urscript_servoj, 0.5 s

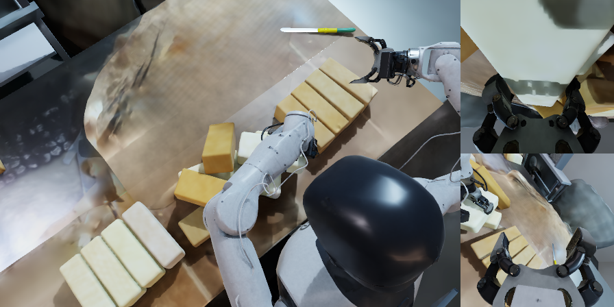R joints 0 21 19 -101 -39 -52 -14, 403 -431 390, 74 63 -23, 63 -55 55, 120. L joints -20 -108 16 -65 13 -55 -66, 383 -145 134, 18 5 -98, -65 76 -8, 109. Camera 158 218 1257, 26 -21 -94, -62 -78 0
servoj([-0.0028, 0.3596, 0.3275, -1.7709, -0.6815, -0.9064, -0.2397]) # right
rq_move(0) # right
servoj([-0.3461, -1.8853, 0.2769, -1.1314, 0.2336, -0.9652, -1.1517]) # left
rq_move(24) # left

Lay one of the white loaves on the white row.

servoj([-0.5057, -1.8131, 0.2032, -1.2260, 0.1169, -0.9631, -1.2041]) # left
rq_move(111) # left
